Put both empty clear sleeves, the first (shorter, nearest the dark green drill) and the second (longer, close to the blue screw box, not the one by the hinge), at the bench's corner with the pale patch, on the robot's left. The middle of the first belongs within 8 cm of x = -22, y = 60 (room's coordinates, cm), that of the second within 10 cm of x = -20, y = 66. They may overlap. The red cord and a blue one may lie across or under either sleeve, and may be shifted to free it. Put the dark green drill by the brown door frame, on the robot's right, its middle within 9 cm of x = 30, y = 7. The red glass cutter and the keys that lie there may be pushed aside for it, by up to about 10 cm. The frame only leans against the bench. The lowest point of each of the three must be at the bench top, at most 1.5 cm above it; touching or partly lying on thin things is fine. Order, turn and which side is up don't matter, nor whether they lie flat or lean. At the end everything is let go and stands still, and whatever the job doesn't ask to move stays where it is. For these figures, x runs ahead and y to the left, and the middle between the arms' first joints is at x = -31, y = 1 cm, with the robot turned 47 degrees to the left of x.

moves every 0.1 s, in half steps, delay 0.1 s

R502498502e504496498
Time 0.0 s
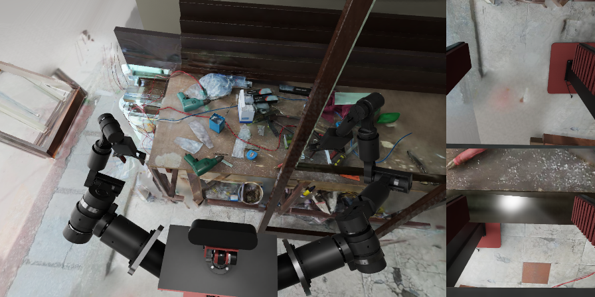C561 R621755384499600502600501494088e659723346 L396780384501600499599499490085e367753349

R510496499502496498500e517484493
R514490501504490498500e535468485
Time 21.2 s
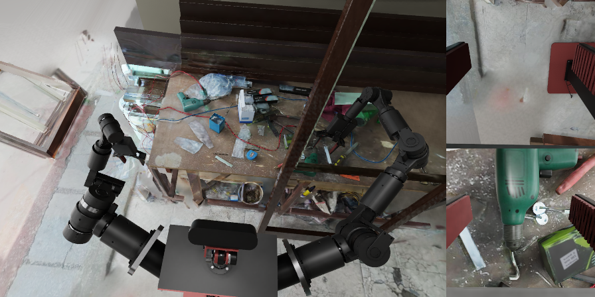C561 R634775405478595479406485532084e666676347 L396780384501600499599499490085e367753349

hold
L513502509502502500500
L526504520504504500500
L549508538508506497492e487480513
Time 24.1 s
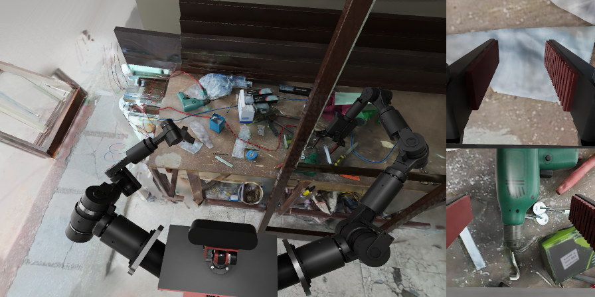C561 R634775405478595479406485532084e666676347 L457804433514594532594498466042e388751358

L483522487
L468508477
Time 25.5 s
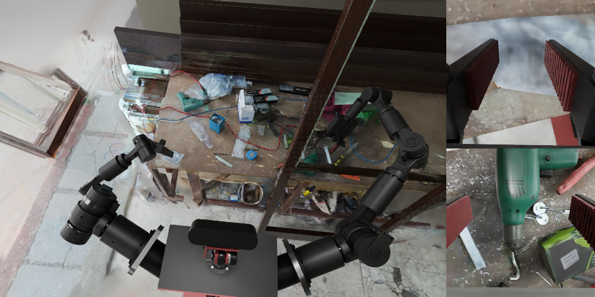C561 R634775405478595479406485532084e666676347 L429803412513594531594498466042e363755341

L498430494
L500446496e518494523
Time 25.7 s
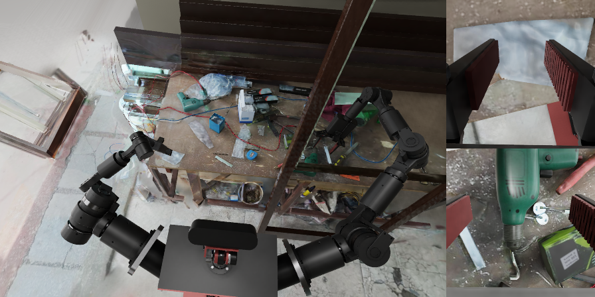C561 R634775405478595479406485532084e666676347 L429796411513594531594498466042e364753344

L500472498e515502511
L502492500
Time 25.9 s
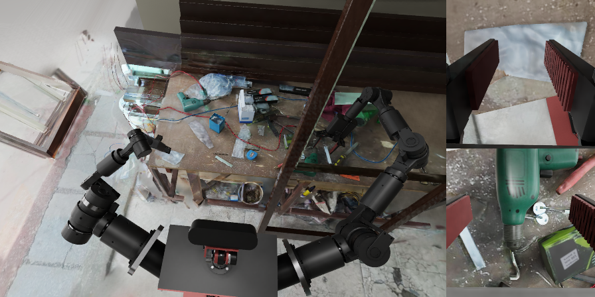C561 R634775405478595479406485532084e666676347 L429792411513594531594499466042e365753345

hold
hold
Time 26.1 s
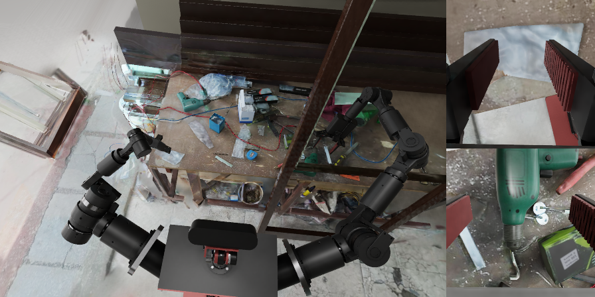C561 R634775405478595479406485532084e666676347 L429792411513594531594499466042e365753345

L511500511504506498500
L522500520508510495500
L537500537511514491500
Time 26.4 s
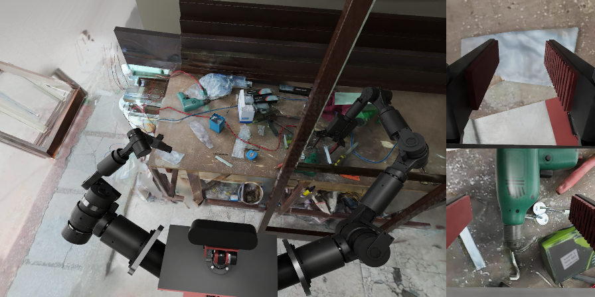C561 R634775405478595479406485532084e666676347 L432791414516593534593498462042e365753345

L548500550515520489500
L557502557519524486500
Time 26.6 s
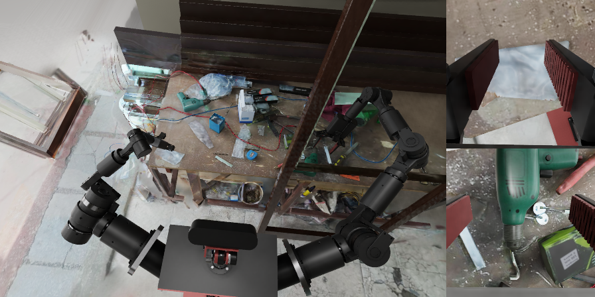C561 R634775405478595479406485532084e666676347 L437791419523590537589496455042e364754344

L561502561521526484500
L562504563521526484500
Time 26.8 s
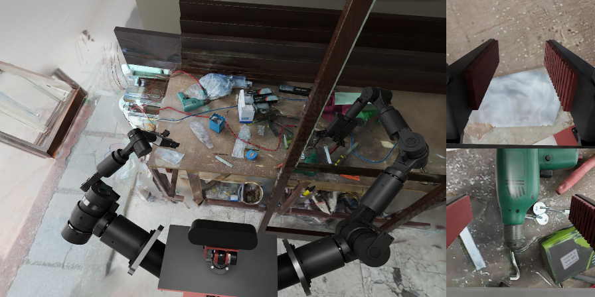C561 R634775405478595479406485532084e666676347 L442791424529587541585496448042e364754343

L564502565521526484500
L564502563519526482500
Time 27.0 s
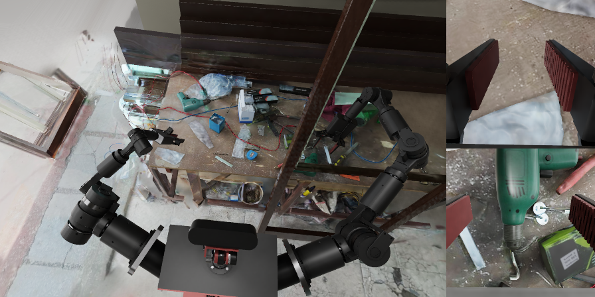C561 R634775405478595479406485532084e666676347 L448791431538581544579496439042e363755341

L564502563519526482500
L559502561519524484500e518512500
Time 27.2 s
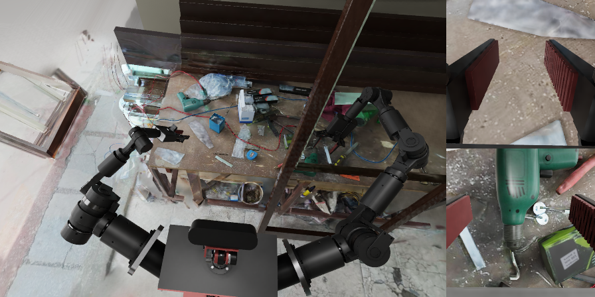C561 R634775405478595479406485532084e666676347 L455791437547575546572497430042e364756341

L557502555517522485500e523510506
L544500542511514487500
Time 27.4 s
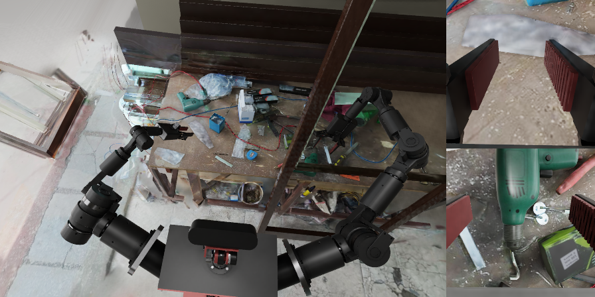C561 R634775405478595479406485532084e666676347 L461791443555570546565499424042e365757341

L529500530507508491500
L515500515504506496500
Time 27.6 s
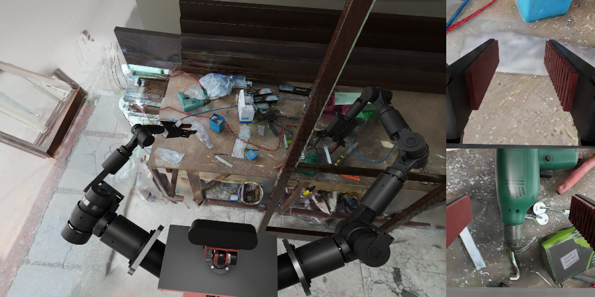C561 R634775405478595479406485532084e666676347 L466791448561565546560500420042e367757342

L504500504
hold
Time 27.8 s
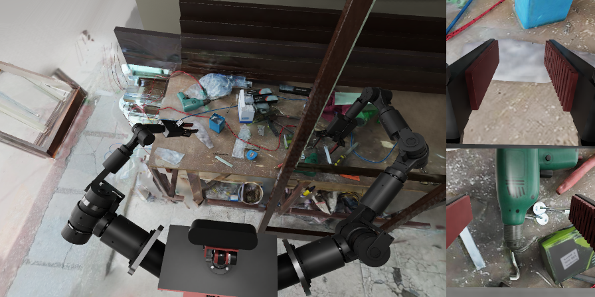C561 R634775405478595479406485532084e666676347 L466792448562565545560499420042e368757342

hold
hold
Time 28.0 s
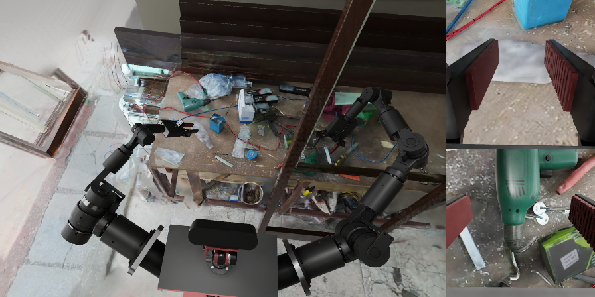C561 R634775405478595479406485532084e666676347 L466791448562564545560499420042e368757342

L511512509500498500492
L519526516500498500492
L532542527500500500482
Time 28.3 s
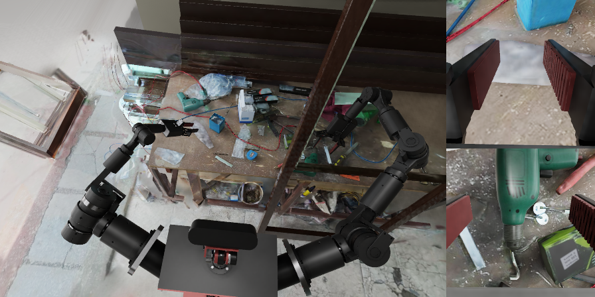C561 R634775405478595479406485532084e666676347 L468794450561564546561499420034e370758343

L541554535500500500488
L534548527500500500488
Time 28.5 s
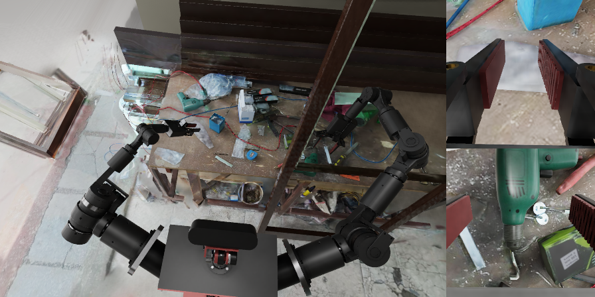C561 R634775405478595479406485532084e666676347 L471799454561564546561499420021e373758344

L521540516
L509532507
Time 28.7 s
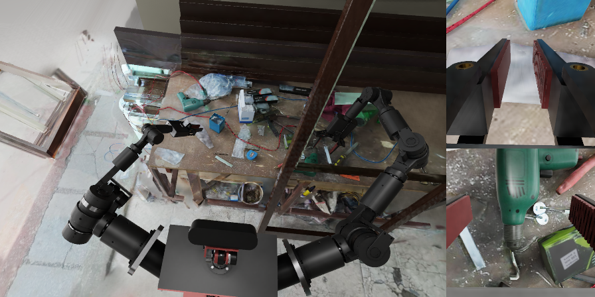C561 R634775405478595479406485532084e666676347 L473802455561564546560499420021e376759345

L504532500
L489522493500496500500
